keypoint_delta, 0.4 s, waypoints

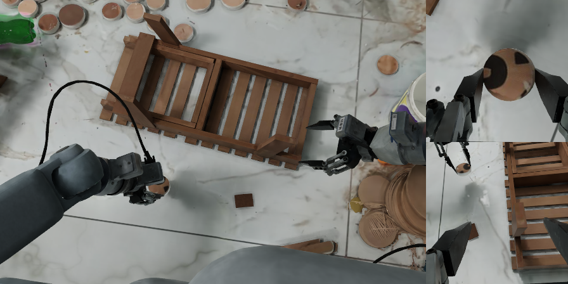R 192 955 276, -75 64 17, 26 5 96, 77. L -129 1118 224, 41 91 10, 23 1 -97, 49. Camera 1179, 0 96 28, 100 0 0

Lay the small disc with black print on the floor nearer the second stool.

R500500500499500496501500504 L462500514490500548507501463
